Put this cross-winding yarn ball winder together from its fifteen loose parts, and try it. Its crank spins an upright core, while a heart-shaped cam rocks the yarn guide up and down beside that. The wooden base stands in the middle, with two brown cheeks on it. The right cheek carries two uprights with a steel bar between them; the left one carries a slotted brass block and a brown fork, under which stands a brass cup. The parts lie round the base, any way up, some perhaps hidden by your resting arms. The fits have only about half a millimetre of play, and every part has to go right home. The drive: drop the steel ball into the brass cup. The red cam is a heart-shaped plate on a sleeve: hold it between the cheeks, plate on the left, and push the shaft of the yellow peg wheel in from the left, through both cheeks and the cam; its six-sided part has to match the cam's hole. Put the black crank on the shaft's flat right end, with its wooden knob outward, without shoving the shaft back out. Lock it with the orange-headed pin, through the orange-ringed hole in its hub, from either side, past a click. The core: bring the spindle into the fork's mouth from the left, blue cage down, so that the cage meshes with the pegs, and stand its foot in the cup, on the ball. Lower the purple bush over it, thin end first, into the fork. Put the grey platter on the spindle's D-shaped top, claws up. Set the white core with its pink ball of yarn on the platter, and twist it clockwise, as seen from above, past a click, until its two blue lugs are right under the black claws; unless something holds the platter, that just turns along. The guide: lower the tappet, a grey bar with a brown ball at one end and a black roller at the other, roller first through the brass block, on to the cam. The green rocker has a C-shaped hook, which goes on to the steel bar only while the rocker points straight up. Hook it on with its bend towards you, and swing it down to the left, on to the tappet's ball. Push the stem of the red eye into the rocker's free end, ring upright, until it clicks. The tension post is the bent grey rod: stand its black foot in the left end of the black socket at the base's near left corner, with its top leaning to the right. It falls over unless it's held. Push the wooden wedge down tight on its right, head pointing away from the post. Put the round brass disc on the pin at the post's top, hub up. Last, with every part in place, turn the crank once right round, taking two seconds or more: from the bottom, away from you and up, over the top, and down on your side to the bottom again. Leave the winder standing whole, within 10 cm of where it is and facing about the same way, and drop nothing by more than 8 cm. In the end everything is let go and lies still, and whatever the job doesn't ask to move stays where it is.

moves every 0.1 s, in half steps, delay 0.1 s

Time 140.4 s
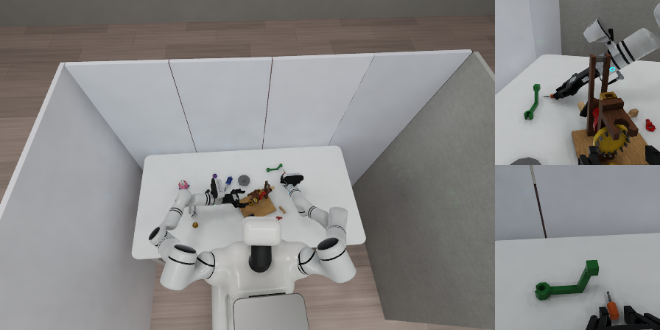C561 R561835417490562578600504509023e592748320 L504812372583551524527501404062e425749306

R500506514
R500504512
R501502508
R499498504
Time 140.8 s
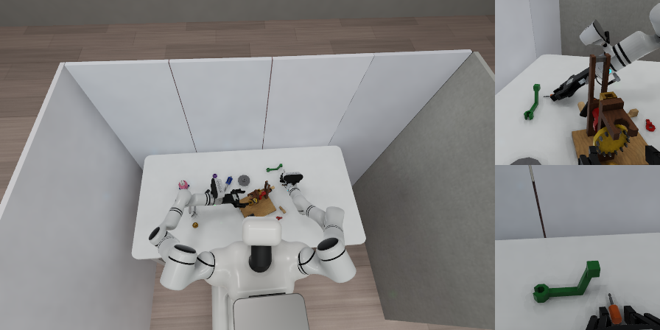C561 R561837419491562578600504509023e589749320 L504812372583551524527501404062e425749306

R500498502500502502477
R499498504500502500477
R501496504500500500490
R500498502500500500490
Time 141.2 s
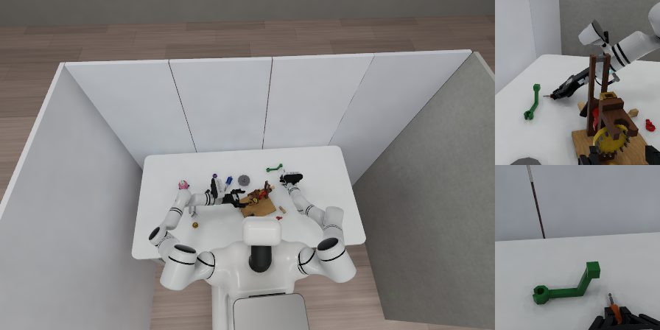C561 R561836419491562578600505508011e589749321 L504812372583551524527501404062e425749306

R502500500500500500490
hold
hold
hold
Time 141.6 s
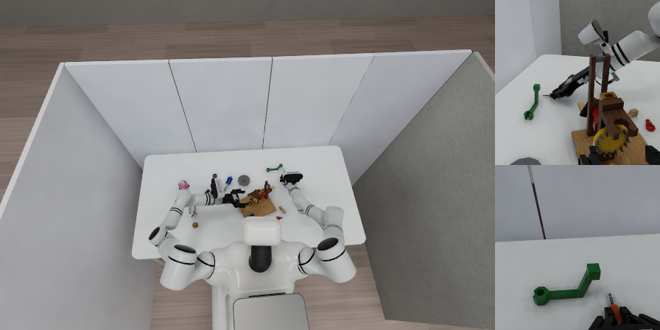C561 R561836420491562578600504508011e589748321 L504812372583551524527501404062e425749306

hold
R500490500 L486494498496494503460
R500480500 L472488496491488507460
R499462504 L454480496488482511472
